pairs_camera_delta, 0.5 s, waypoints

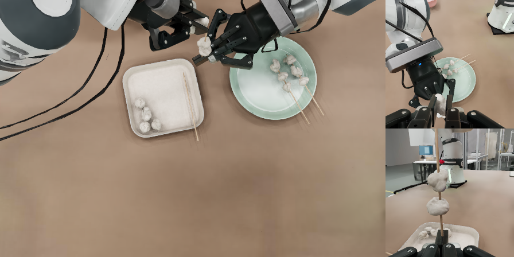R 13 -130 799, -87 49 7, -48 -87 14, 2. L 8 -160 643, 66 15 73, -4 98 -17, 14. Camera 858, 5 -19 -98

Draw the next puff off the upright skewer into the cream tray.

R: position x=+0 y=+2 z=+1 rotation rx=-0.1 ry=+0.5 rz=+0.0 grip=-2 | L: position x=-88 y=+50 z=+107 rotation rx=-0.6 ry=-5.1 rz=+5.5 grip=-10
